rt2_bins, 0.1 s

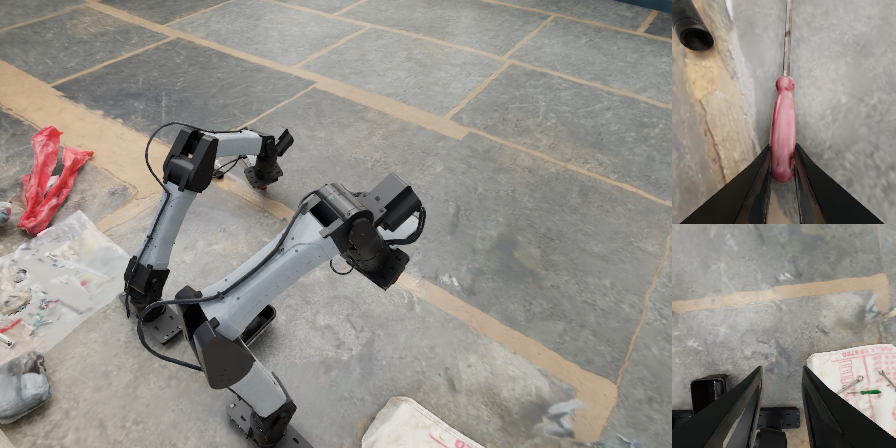R 273 -262 305, 46 -1 -89, -3 -100 -1, 41. L 496 369 17, 16 45 -88, 97 -24 5, 24. Camera -164 -534 937, 53 47 -71, 67 -75 0

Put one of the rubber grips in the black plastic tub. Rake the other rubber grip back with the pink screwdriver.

0 128 128 128 128 128 128 148 128 128 128 128 128 128 127
